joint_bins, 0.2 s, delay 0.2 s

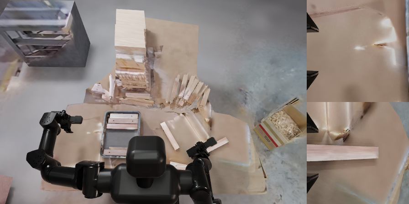R joints 36 -18 -9 -132 -74 21 -83, 265 -400 109, 26 -52 -81, -90 -44 0, 67. L joints -19 68 -28 -69 -17 -11 -77, 393 560 132, -1 -5 -100, -100 1 0, 64. Camera -89 -27 1428, 48 0 -88, 2 -100 1

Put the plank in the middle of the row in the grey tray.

123 126 128 144 130 126 140 156 128 128 128 128 128 128 128 154
